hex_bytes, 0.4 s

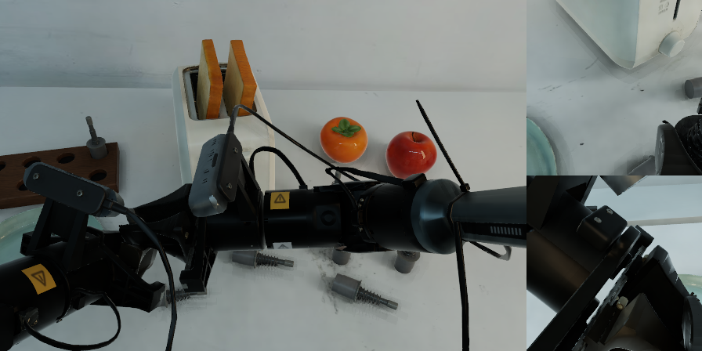R -119 337 289, -99 16 6, 6 0 100, 14. L -126 373 287, 34 57 75, 91 1 -41, 26. Camera 507, 1 68 73, 100 -2 0

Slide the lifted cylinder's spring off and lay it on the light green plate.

90B7F87C5800800800E638117FB8008048117FBFFF
